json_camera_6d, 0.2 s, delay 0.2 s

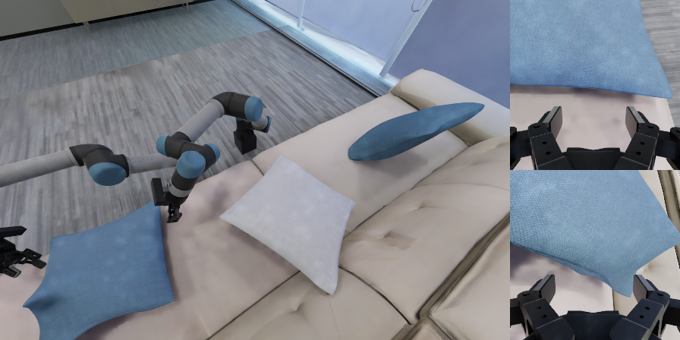R -789 349 635, 86 51 5, 17 -19 -97, 80. L -336 161 700, -52 64 56, -42 -77 49, 65. Camera 1243, 0 -53 -85
{"right": {"position": [-0.789, 0.349, 0.635], "rotation": [0.487, -0.836, 0.251, 0.170, -0.192, -0.967], "gripper": 0.080}, "left": {"position": [-0.336, 0.161, 0.700], "rotation": [-0.743, -0.019, -0.669, -0.417, -0.768, 0.486], "gripper": 0.065}}

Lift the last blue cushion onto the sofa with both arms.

{"right": {"position": [-0.794, 0.336, 0.637], "rotation": [0.493, -0.834, 0.249, 0.167, -0.191, -0.967], "gripper": 0.085}, "left": {"position": [-0.338, 0.135, 0.687], "rotation": [-0.744, -0.017, -0.668, -0.417, -0.769, 0.484], "gripper": 0.085}}
